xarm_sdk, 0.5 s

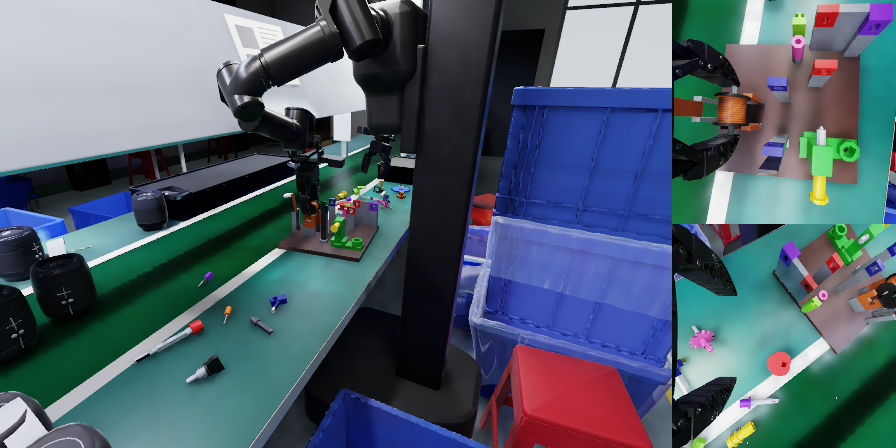R 136 -301 156, 17 25 -95, 82 -57 0, 105. L 240 36 114, 0 -6 -100, -15 99 -6, 68. Camera -341 1039 533, 40 -83 -38, -90 -43 0
right.set_servo_cartesian([135.7, -300.9, 156.2, -179.8, -17.9, 55.2])
right.set_gripper_position(850)
left.set_servo_cartesian([239.9, 36.0, 113.7, -176.5, -0.7, -171.1])
left.set_gripper_position(547)

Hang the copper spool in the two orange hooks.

right.set_servo_cartesian([135.6, -301.0, 156.4, -179.7, -17.8, 55.2])
left.set_servo_cartesian([238.9, 36.2, 96.7, -176.6, -0.7, -171.2])
left.set_gripper_position(219)
